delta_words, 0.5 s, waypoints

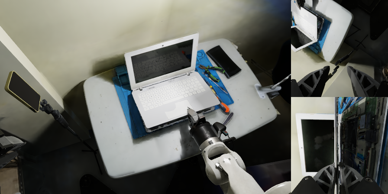R 158 774 301, -32 30 90, 10 96 -28, 5. L -304 509 103, 22 89 40, -61 45 -66, 34. Camera 860, 0 91 42, 100 0 0

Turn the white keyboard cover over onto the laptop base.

R right 1 down 8 away 4 tipaway 1 close 5 L right 0 tipaway 0 open 1
